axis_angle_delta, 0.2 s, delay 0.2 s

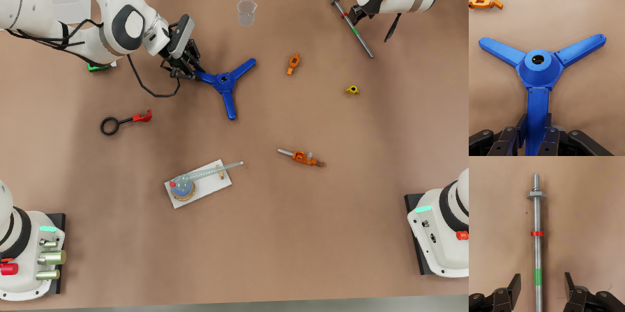R 605 -420 65, 20 8 -98, 38 -93 0, 56. L 468 83 17, -23 -55 -81, -93 38 1, 26. Camera -185 -6 1067, 34 0 -94, -5 -100 -2

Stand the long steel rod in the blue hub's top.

right position: -0.2 0.3 -0.1; rotation: -0.19 0.18 0.96 1.2; gripper: 5.6
left position: 0.0 0.0 0.0; gripper: 0.0
